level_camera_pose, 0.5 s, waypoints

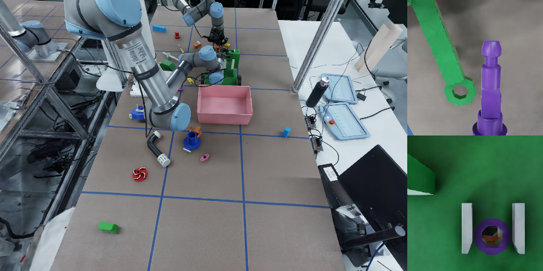R 89 743 1192, 7 1 100, -100 -1 7, 53. L 116 881 1408, 13 96 27, -92 2 39, 14. Camera 1012, 0 82 57, 100 0 0
R522686548507501600400499507053 L529720602513596527408502539014

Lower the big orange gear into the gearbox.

R522686548507501600400499507013 L525699583503596527400501508000
